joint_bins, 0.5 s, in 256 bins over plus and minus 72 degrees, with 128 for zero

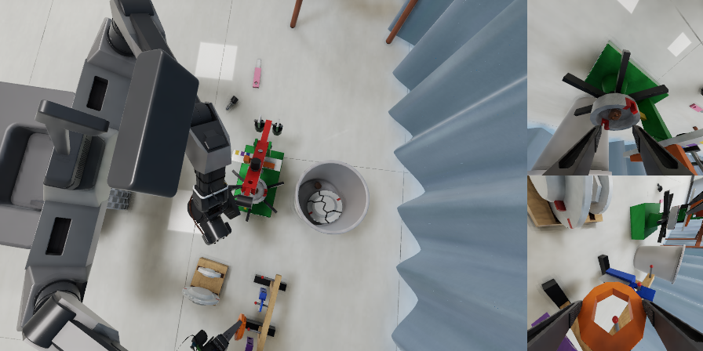R joints -30 149 -51 -74 62 -153, 328 -426 178, 55 56 -62, 21 63 75, 73. L joints -57 157 -114 24 67 96, 285 -16 220, 50 36 -79, -57 82 2, 39. Camera 365 -89 1080, -2 16 -99, 99 15 0

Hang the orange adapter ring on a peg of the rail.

129 127 121 135 128 130 88 128 128 128 128 128 128 105
